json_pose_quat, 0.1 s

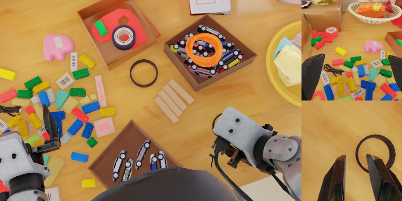R 136 -164 22, 44 29 -85, 53 -85 -1, 24. L 295 148 130, 95 -13 -28, -14 -99 -1, 82. Camera 108 1 730, 21 -9 -97, -40 -91 0
{"right": {"position": [0.136, -0.164, 0.022], "rotation": [0.081, -0.925, -0.265, -0.260], "gripper": 0.024}, "left": {"position": [0.295, 0.148, 0.130], "rotation": [0.040, 0.798, -0.059, 0.599], "gripper": 0.082}}

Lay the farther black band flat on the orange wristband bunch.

{"right": {"position": [0.139, -0.163, 0.014], "rotation": [0.082, -0.924, -0.267, -0.262], "gripper": 0.020}, "left": {"position": [0.296, 0.148, 0.130]}}
